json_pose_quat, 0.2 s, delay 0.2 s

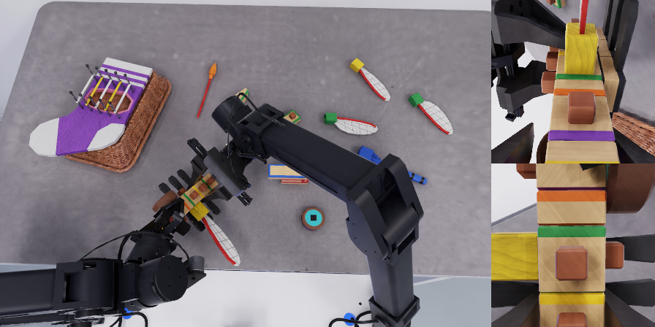R 223 94 108, -45 67 -59, 65 70 30, 31. L 176 124 164, 86 -20 -47, -29 57 -77, 44. Camera -12 -14 824, 39 1 -92, 3 -100 0
{"right": {"position": [0.223, 0.094, 0.108], "rotation": [0.355, -0.263, -0.851, -0.284], "gripper": 0.031}, "left": {"position": [0.176, 0.124, 0.164], "rotation": [0.410, -0.348, 0.784, -0.310], "gripper": 0.044}}

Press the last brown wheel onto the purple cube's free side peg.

{"right": {"position": [0.222, 0.094, 0.110], "rotation": [0.360, -0.263, -0.848, -0.287], "gripper": 0.016}, "left": {"position": [0.161, 0.129, 0.168], "rotation": [0.407, -0.345, 0.789, -0.305], "gripper": 0.045}}
